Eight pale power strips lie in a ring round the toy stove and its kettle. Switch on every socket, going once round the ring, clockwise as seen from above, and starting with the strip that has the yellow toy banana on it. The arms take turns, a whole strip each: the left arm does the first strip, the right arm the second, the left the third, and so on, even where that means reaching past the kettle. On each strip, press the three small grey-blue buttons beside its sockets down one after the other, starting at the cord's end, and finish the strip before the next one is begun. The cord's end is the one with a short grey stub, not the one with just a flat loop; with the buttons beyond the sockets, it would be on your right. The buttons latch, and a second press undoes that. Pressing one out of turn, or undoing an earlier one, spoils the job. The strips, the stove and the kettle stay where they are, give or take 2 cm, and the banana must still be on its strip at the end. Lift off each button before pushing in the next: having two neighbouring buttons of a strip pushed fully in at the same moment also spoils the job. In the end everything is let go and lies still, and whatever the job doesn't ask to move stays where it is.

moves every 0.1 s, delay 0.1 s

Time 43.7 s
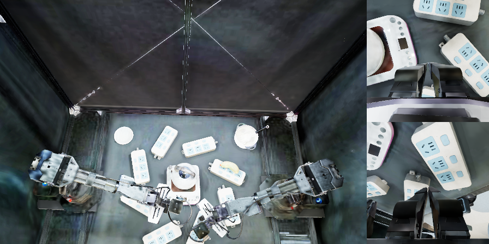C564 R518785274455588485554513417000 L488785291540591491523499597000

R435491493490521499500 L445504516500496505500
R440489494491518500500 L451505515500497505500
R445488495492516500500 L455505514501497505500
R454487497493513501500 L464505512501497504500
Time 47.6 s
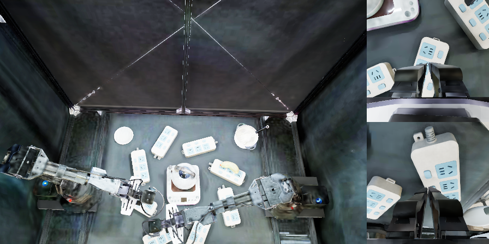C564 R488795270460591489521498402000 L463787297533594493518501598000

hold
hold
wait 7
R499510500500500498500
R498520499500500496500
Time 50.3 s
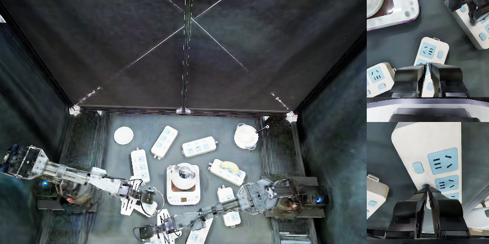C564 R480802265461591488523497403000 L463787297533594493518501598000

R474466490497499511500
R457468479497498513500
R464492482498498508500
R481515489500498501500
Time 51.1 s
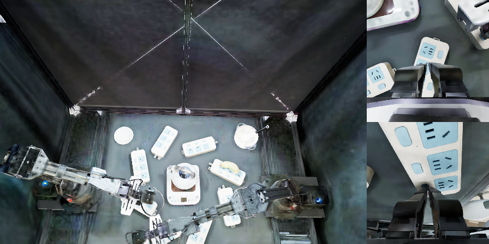C564 R471802260456589486524497403000 L463787297533594493518501598000

R500492501500500501500 L485496503
R493463499498500508500 L480499505501500501500
R495441510497500514500 L478501505
R497420521496501520500 L476502505501500503500
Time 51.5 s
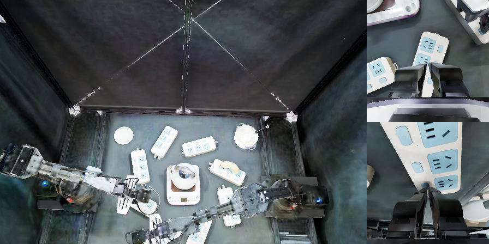C564 R471797260452587485525497403000 L458786298533594493518501598000

R503428538498503520500 L477503504501500503500
R508445552499505518500 L477503503501500504500
R511461563500507515500 L481504501501501504500
R511468566501508513500 L483504500502503504500
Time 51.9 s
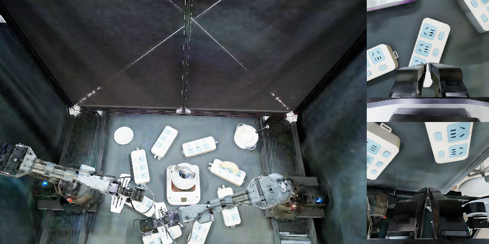C564 R473779274435575486522500402000 L451786300530595494517501598000

R508474569500511511500 L486506498499504507500
R506477571500513509500 L487509497496506510500
R503482568499513507500 L491518498497504512500
R501484565499513506500 L497524500499501513500
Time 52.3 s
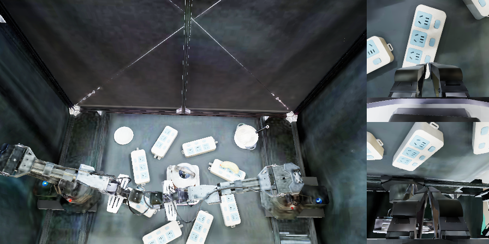C564 R475774297427569495508501400000 L447789299521597490522505597000

R500486555499512505500 L500522499500500511500
R500488547499510504500 L501518499501500509500
R500490529499506503500 L502510500501500505500
R500491515500503502500 L502503500
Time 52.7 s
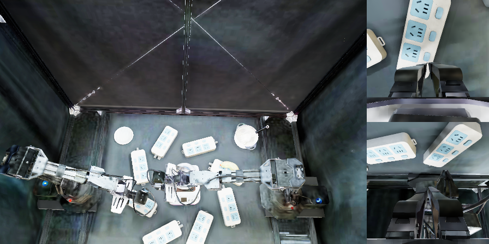C564 R474772313425566503496500400000 L446796299509599490521508597000

R500490506
R499491503 L502499500
R499491502
R499490502
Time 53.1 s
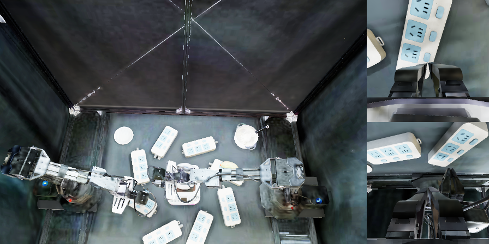C564 R474772313425566503496500400000 L447796299508599490521508597000

R499491503
R500494502
R499496502
hold
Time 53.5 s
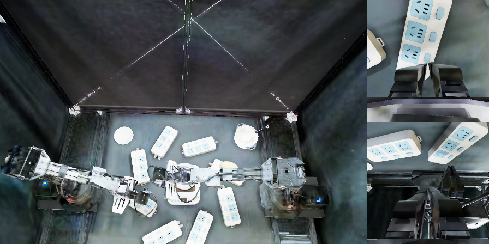C564 R474771313425566503496500400000 L447796299509599490521508597000

R499499501
hold
R499499501
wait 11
L502511499500500505500
L502523498501501510500
L498524501502501510500
L493519504502501508500
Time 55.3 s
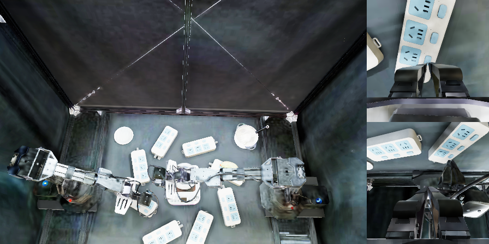C564 R474770314424565503495500400000 L447802299499600492521508597000

L488514506503502506500
L483515510504502507500
R498501509500502500500 L494498504501500499500
R495503517500503500500 L504481497497499491500
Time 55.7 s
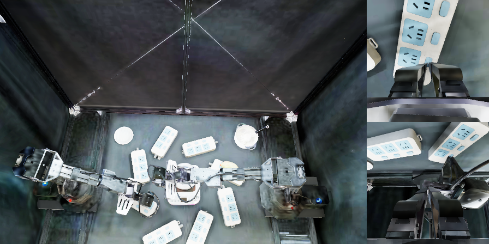C564 R474770314424565504495500400000 L447803299498600492522508597000

R491505529500505500500 L523481486497501493500
R489514536499506499500 L539487476498504497500
R484519537499507498500 L531502481500504503500
R480520537498507498500 L515513489501502505500
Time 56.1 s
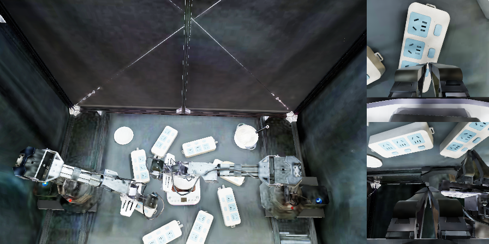C564 R470770325423564509488499401000 L457799294502599490525509596000

R477521534498506498500 L500516498502500505500
R475522534498506498500 L493515502503501505500
R474523533499506499500 L490513505503501505500
R474523532499506499500 L485515508504502506500
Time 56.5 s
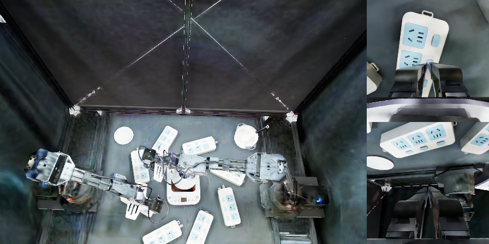C564 R460775336424564513481498402000 L457803294498600492525509596000

R475522529498505499500 L495497502501500499500
R476520527499504499500 L504479496497499492500
R477519521498503499500 L520479486497500494500
R479519515499502499500 L534484477499502498500
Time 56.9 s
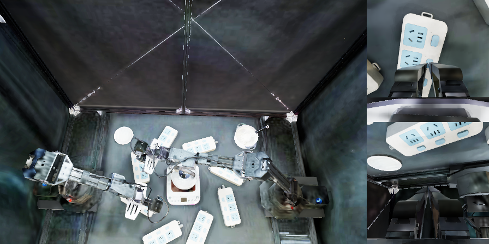C564 R451779345425564516476497403000 L459799293502600491526508596000

R482517510 L528500481500502502500
R485515506 L514512488501502504500
R492511504 L501517498502501504500
R497508503 L494517503503501505500
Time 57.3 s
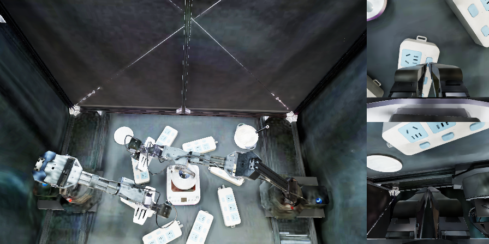C564 R446783347425564517475496403000 L466802290498600492527509596000

R500506502 L489515505503502505500
R501506502 L485516508504502506500
R501506502 L494496501501500499500
R501506502 L503476495497499493500
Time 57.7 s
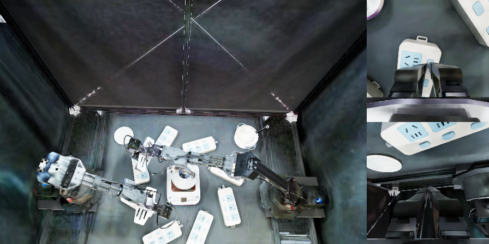C564 R446783347425564517475496403000 L466803290497600492528508596000

R501505502 L502457499499496487500
R500503501 L499442505503493483500
R500515500499501499500 L490450510503492486500
R500528500499501497500 L483463513501494491500
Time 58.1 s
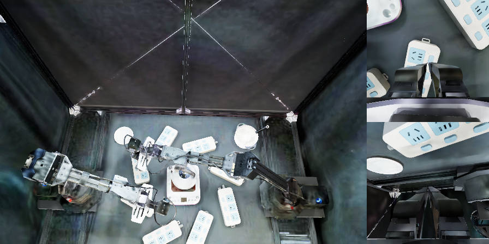C564 R446785348426565517475496403000 L467787291513599494522503598000

R501531500499500496500 L482477514500495495500
R501528499499500496500 L484484515499494497500
R500515498 L489492511500495499500
R499507498 L493496506500497500500
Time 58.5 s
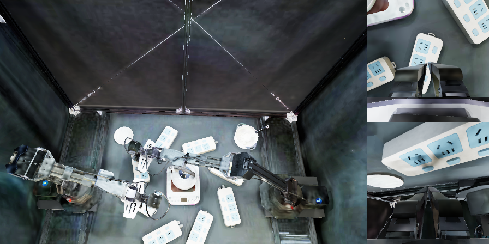C564 R446795348429568516474496404000 L463781295518598495517502598000

L495499502
L496500501
R500501497 L497499501
L496500501
R500501497 L497500501
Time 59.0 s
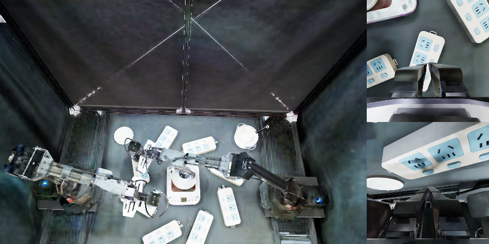C564 R446795348429568516474496404000 L462781296518598495517502599000

hold
hold
hold
hold
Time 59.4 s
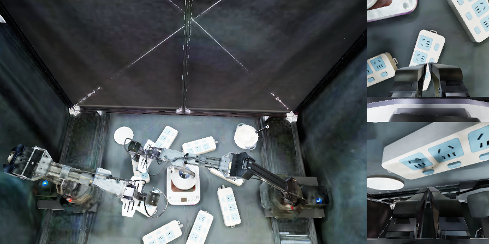C564 R446795348429569516474496404000 L461781296518598495516502599000

hold
hold
hold
R500500498
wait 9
R499510501 L497494504499498498500
R498521501500500499500 L492488509499496497500
R504533499499500495500 L486486517499493497500
R510543498498500491500 L482487522499491498500
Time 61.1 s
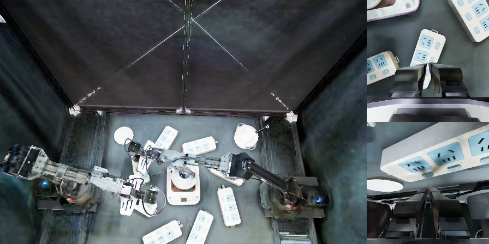C564 R446799348430569516474496404000 L459777298521598495513502599000

R509534498498500492500 L479486526499489498500
R508529498498500494500 L477485529499487499500
R501498500500500500500 L476484531499485499500
R496468502501500505500 L475484532499484499500
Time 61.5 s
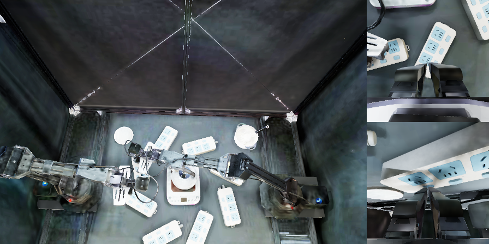C564 R447801348431571516474496404000 L452771308525597497498503600000

R500470479501496503500 L476485532499483499500
R505476456500493501500 L477486532500482499500
R505501463500494498500 L480488532500482500500
R502518479500496496500 L482489533500482501500
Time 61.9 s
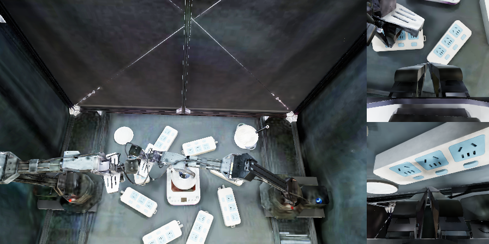C564 R448797338430571512479496402000 L443765319527596503478504597000

R507530497499499494500 L486490533500482501500
R513541505499501491500 L489488533500482500500
R512534507499501492500 L492488531500483500500
R511530506499501493500 L494489530500484500500
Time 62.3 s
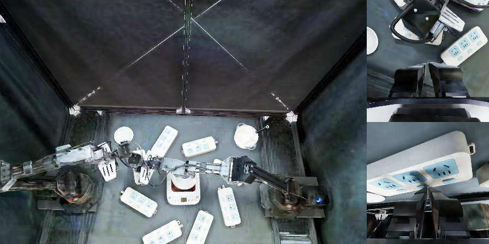C564 R449801335432573511480496402000 L438762330525596508457504590000

R504499507500501499500 L498491529500486500500
R497469508501501505500 L501493528500487501500
R501471486501498503500 L510497528499490502500
R506477463500494501500 L517501529499493502500
